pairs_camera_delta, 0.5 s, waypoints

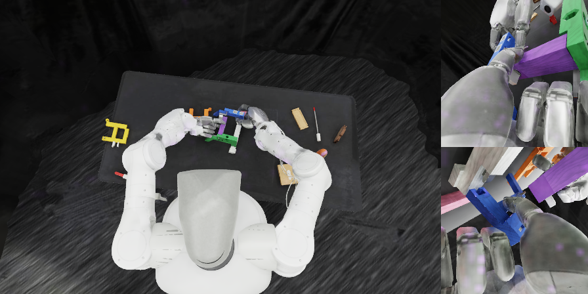R 80 -153 1330, -72 -4 69, -32 91 -28, 9, tips -39 -86 194, -40 -102 194, -24 -78 98, -3 -82 92, 18 -87 80. L 12 -103 1297, 100 9 0, -4 37 93, 31, tips -45 74 197, -45 114 198, -25 75 101, -5 78 96, 15 80 86. Camera 1288, -1 -30 -96

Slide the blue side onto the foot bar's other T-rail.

R: grip=-9 thumb thumb_x=+0 thumb_y=+1 thumb_z=+0 ring ring_x=+0 ring_y=+0 ring_z=+0 | L: position x=-1 y=-1 z=-5 rotation rx=+4.6 ry=+1.2 rz=-0.8 grip=-31 index index_x=+0 index_y=+0 index_z=+0 little little_x=+0 little_y=+0 little_z=+0
